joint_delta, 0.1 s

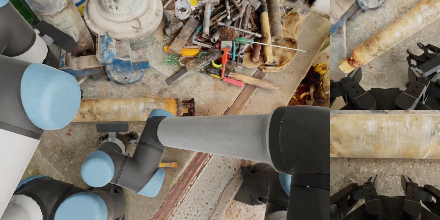R joints -118 -66 115 -150 -118 67, 246 209 69, 50 -6 -86, -12 -99 0, 44. L joints -203 -116 116 -89 -89 17, 332 313 306, -1 2 -100, -65 -76 -1, 85. Camera 63 68 767, 35 -4 -94, -13 -99 -1

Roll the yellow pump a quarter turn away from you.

R484519502470504484500
